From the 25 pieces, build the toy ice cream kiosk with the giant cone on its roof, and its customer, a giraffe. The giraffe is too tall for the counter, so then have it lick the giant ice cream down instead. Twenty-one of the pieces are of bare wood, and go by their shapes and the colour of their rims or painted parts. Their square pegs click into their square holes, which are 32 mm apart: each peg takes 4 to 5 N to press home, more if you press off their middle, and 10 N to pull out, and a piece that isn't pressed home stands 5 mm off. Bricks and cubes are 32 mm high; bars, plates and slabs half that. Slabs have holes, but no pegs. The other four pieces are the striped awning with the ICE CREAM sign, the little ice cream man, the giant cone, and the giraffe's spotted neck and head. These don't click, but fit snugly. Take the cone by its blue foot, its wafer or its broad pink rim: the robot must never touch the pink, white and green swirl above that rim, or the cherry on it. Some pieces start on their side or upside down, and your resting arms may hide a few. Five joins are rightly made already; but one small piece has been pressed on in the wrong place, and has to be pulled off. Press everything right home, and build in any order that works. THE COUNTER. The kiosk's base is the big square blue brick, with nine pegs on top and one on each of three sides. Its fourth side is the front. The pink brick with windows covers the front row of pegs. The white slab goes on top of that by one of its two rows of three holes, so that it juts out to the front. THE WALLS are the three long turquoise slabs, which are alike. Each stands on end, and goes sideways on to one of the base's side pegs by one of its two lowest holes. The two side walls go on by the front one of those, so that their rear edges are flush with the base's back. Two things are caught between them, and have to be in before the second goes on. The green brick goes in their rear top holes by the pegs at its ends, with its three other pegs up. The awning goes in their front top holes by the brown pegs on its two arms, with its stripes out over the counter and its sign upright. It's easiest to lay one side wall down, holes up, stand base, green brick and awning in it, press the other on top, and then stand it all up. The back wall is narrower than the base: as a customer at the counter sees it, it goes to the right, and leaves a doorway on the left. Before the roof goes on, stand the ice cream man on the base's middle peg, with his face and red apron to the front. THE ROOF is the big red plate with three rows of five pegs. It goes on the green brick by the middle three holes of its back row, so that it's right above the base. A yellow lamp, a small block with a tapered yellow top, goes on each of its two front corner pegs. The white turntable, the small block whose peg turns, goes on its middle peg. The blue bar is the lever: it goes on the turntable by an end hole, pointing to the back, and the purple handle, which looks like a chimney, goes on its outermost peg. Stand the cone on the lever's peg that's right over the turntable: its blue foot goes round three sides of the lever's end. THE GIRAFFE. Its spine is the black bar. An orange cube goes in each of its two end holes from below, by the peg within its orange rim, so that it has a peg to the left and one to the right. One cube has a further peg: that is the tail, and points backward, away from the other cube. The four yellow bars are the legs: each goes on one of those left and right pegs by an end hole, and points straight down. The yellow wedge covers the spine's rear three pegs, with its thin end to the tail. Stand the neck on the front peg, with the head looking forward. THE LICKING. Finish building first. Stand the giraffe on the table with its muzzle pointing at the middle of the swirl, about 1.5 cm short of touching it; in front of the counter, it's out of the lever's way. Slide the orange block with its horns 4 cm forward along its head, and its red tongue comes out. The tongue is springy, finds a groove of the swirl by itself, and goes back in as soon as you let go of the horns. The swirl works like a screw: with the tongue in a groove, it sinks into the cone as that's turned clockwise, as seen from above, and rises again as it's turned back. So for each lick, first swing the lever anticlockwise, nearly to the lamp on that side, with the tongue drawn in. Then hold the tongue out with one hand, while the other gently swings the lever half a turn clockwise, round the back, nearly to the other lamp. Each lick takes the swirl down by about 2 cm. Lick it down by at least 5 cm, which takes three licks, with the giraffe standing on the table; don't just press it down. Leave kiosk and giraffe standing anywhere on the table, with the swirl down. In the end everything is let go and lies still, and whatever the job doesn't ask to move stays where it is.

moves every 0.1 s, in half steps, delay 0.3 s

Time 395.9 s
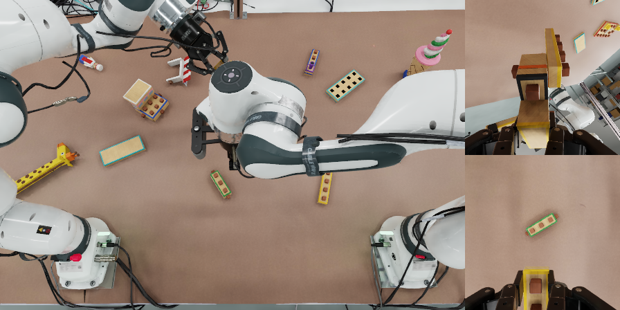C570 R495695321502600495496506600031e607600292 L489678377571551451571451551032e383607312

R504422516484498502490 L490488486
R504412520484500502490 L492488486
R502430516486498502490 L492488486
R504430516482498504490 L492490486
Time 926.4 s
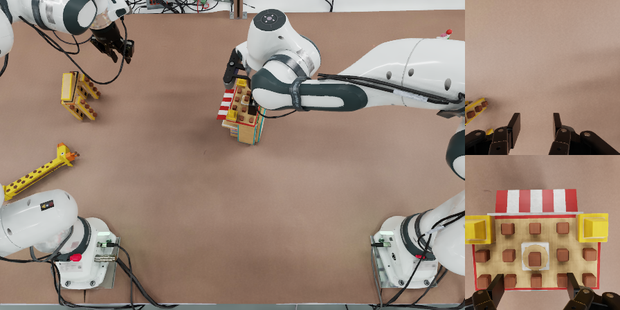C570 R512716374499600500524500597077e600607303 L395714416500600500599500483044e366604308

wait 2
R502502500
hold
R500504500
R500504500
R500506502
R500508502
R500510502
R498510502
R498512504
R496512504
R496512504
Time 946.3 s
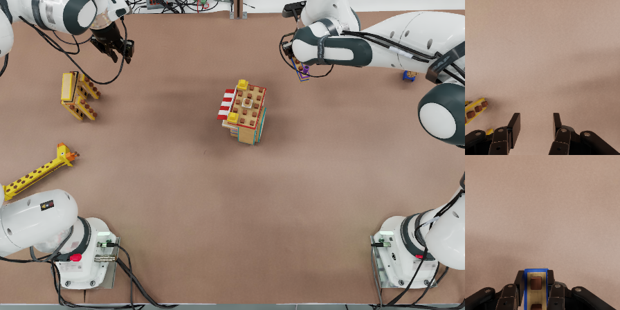C570 R546726430491598520595502532031e604615320 L395714416500600500599500483044e366604308

R467462425502466494490
R465462425504464496490
R469466429504468496490
R465466427504466496490
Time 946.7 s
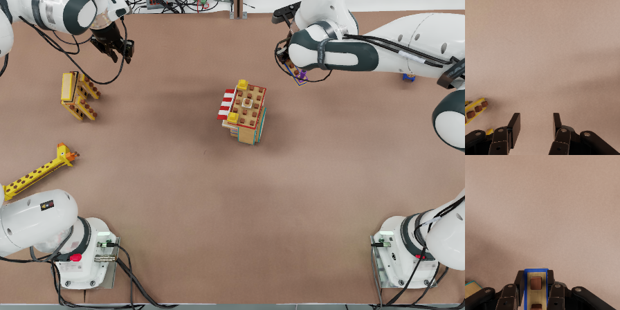C570 R538719420488598518587502548031e606610315 L395714416500600500599500483044e366604308

R463466425502466496490
R465470429502468498490
R463470429502468498490
R461470427504466500490
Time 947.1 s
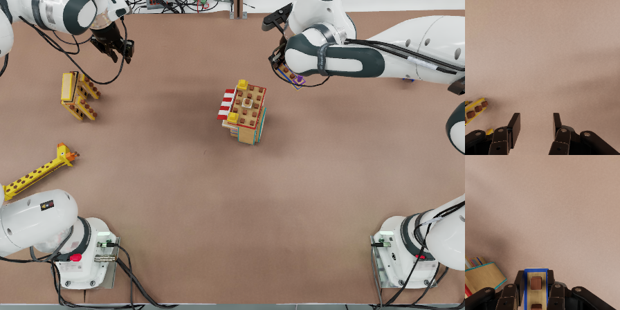C570 R530714411485598516577502564031e607607310 L395714416500600500599500483044e366604308

R463474431502470500490
R459472427502468502490
R459472425502466502490
R463476431502470502490
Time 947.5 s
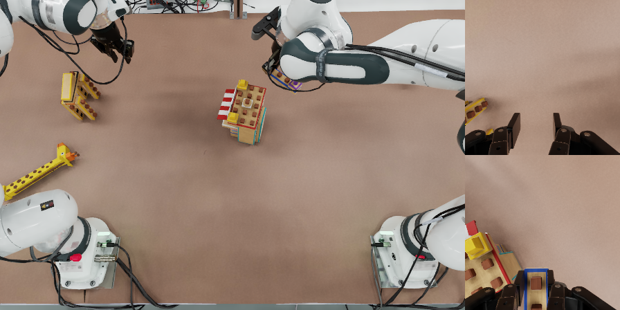C570 R522709401482597514564501577031e608605306 L395714416500600500599500483044e366604308

R461476429502468502490
R459476427502468502490
R463478433502470502490
R465482437502470502490
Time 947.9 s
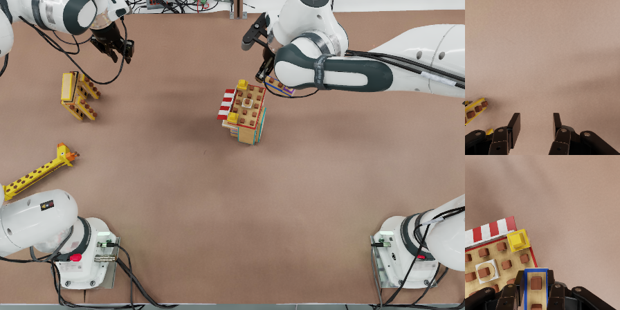C570 R514705392478597511549501587031e608603303 L395714416500600500599500483044e366604308

R471486446502472502490
R483492460502480500490
R487502466502486500490
R488508470502490500490
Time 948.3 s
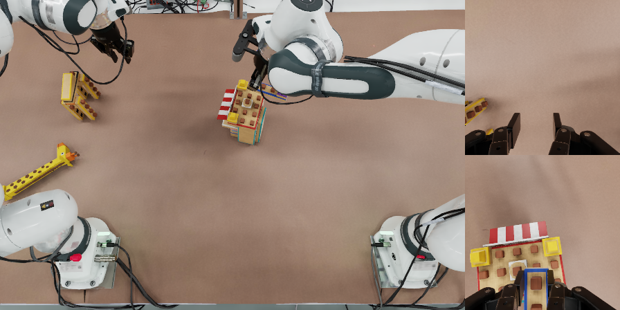C570 R507701382475597508533501595031e608602301 L395714416500600500599500483044e366604308

R492510474502492500490
R496516480
R498520488
R500524492
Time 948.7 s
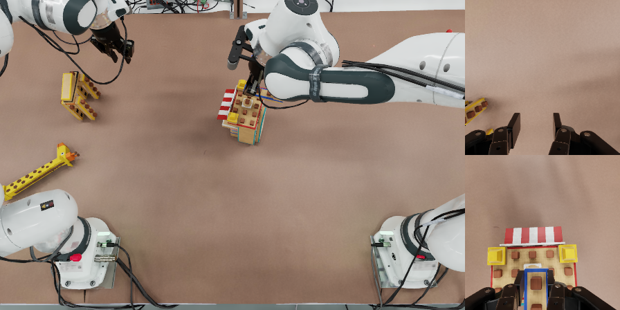C570 R504701378475597506525500597031e608602300 L395714416500600500599500483044e366604308

R500522496
R498524498
R498524500
R496522502
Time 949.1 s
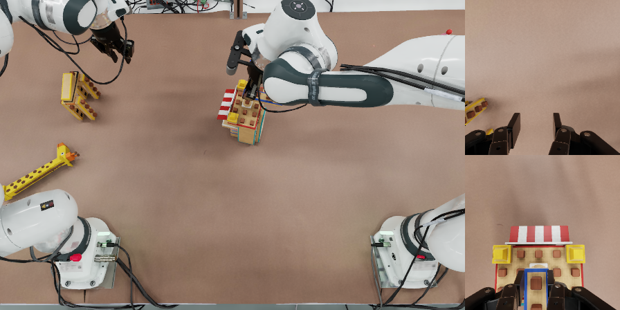C570 R504703376475597505523500597031e608602299 L395714416500600500599500483044e366604308

R496520502
R494518504
R494516504
R492514504
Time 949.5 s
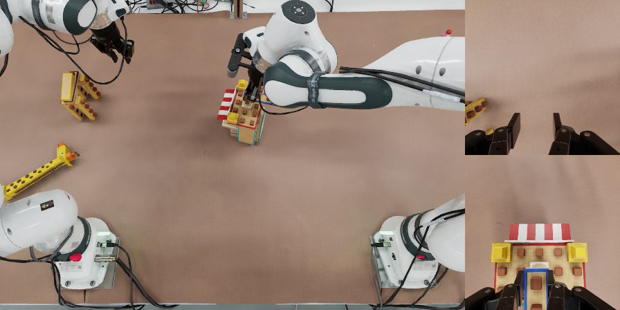C570 R504705376476597506523500597031e608602300 L395714416500600500599500483044e366604308

R492512504
R494512504
R494512504
R494512504
R494512504
R494512504
R494512502
R496508502
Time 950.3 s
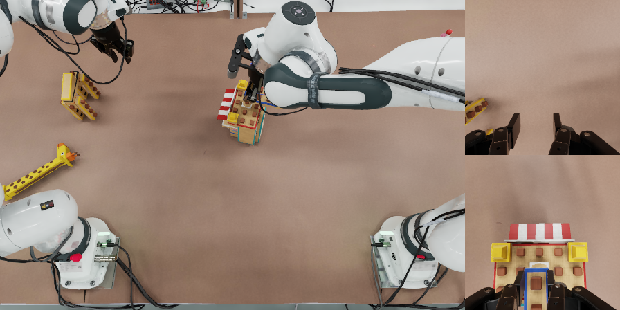C570 R504705376475597506523500597031e608602300 L395714416500600500599500483044e366604308

R498504502
hold
R502498504
R502498504
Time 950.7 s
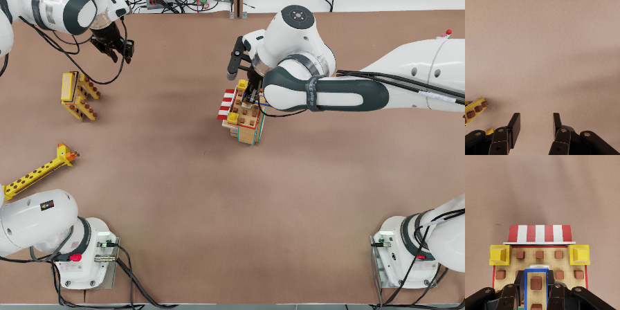C570 R503707376474596506523500597031e607603300 L395714416500600500599500483044e366604308

hold
hold
hold
hold
R498502502500502504490
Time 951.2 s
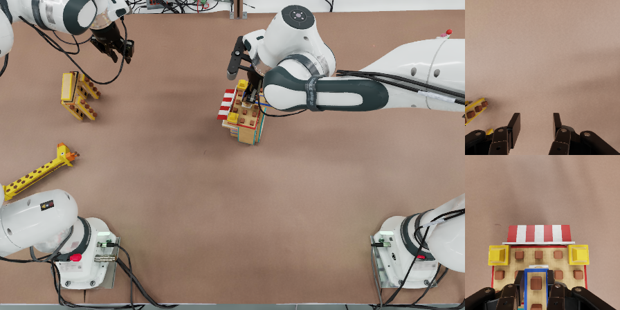C570 R504707376474596507524500597031e607603300 L395714416500600500599500483044e366604308

R496506504
R498508504
R500508502
R500508502
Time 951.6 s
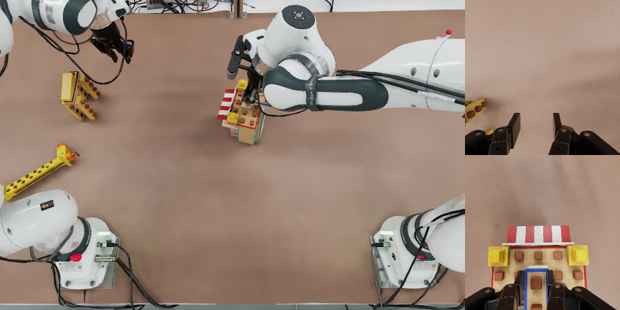C570 R503707377473596507525500597031e607603300 L395714416500600500599500483044e366604308

R500506500
R500506500
R500506500
R500506500
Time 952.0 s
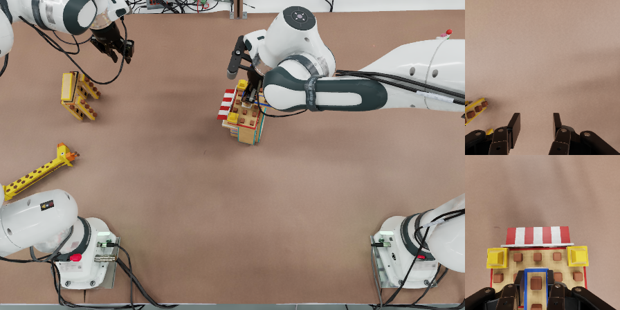C570 R503707377473596507525500597031e607603300 L395714416500600500599500483044e366604308

R500508500
R500506500
R500506500
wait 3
R500502500
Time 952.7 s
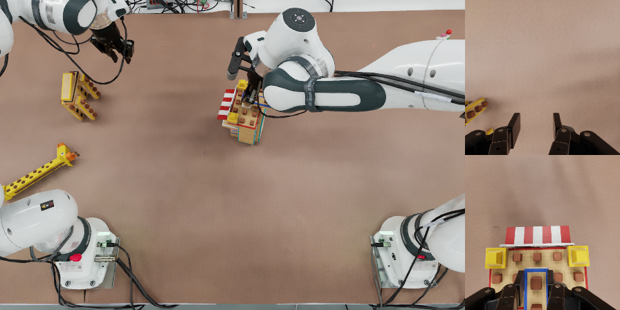C570 R503708377473596507525500597031e607603301 L395714416500600500599500483044e366604308

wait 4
R500502500
hold
hold
hold
R500502500
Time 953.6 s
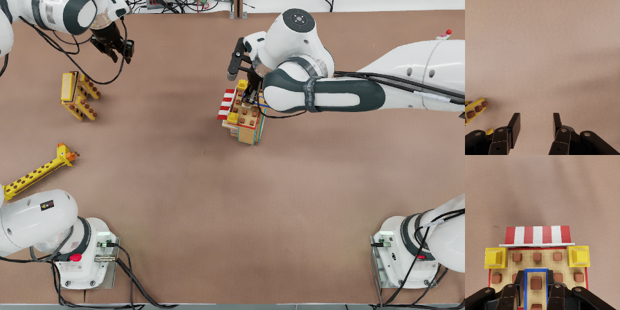C570 R503709377473596507525500597031e607603301 L395714416500600500599500483044e366604308

hold
R500502500
R500504500
R500504500
R500506500
R500508500
R500512500
R500514500
R500518498
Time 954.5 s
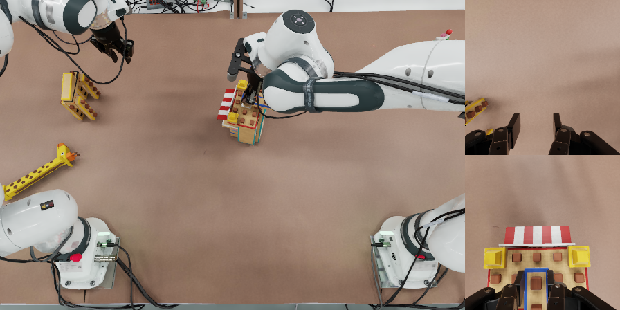C570 R503709377473596507525500597031e606603301 L395714416500600500599500483044e366604308

R502520498
R502524498
R502524498
R502524496
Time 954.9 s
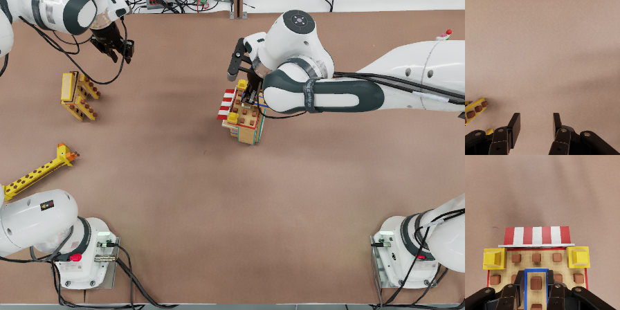C570 R503709377472596508525500597031e606603301 L395714416500600500599500483044e366604308

R504524496
R504524496
R504524496
R504524496
R504524496
R504524496
R504514494
R506502494
R506498494
R506492494
R506488494
R506484492
R506482492
R506480492
R506480492
R506480492
R508484492
R508486492
R506488494
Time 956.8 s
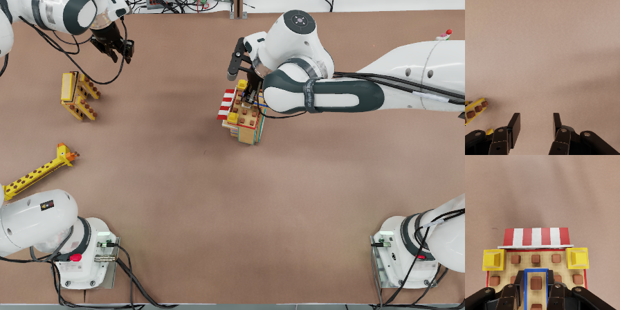C570 R502709378472596508525499597031e607603301 L395714416500600500599500483044e366604308

R506490494
R506492496
R506494496
R506494496
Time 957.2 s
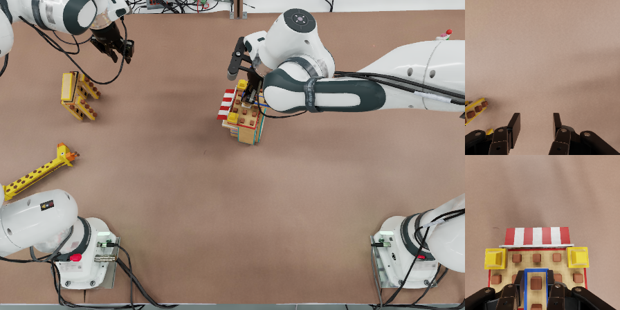C570 R503709377472596507525500597031e607603300 L395714416500600500599500483044e366604308

R506496496
R506496496
R506498496
R506498496
R506500496
R506500496
R506500496
R506502496
R506502496
R504502496
R504502496
R504502496
R504502496
R504504496
R504504498
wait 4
R502502500
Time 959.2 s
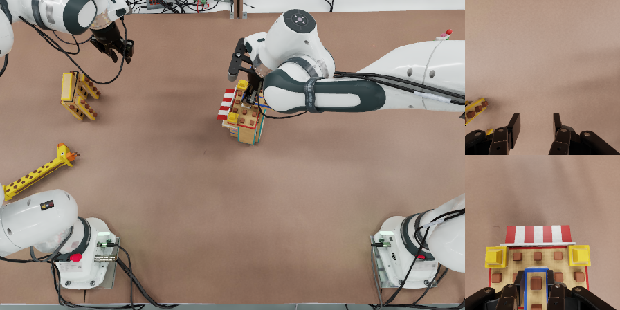C570 R503709376473596507525500597031e607603301 L395714416500600500599500483044e366604308

hold
R500502500
R500504500
R500504500
R500506500
R500508502
R498510502
R498514502
R498516502
R498520502
R498524502
R498524502
R498522502
R498520502
R498514502
R498512502
R498512502
